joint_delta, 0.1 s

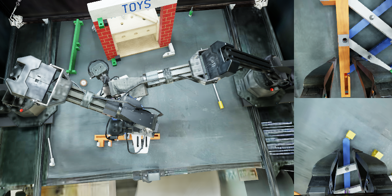R joints 4 53 -44 -18 72 68, 7 138 21, 29 18 -94, 53 -85 0, 22. L joints -20 36 -12 -6 80 165, -175 50 21, -1 26 -97, 100 -6 -2, 28. Camera -290 14 818, 32 -2 -95, -8 -100 -1

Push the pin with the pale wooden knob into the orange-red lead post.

R500494502501501499499 L501494499499504502499
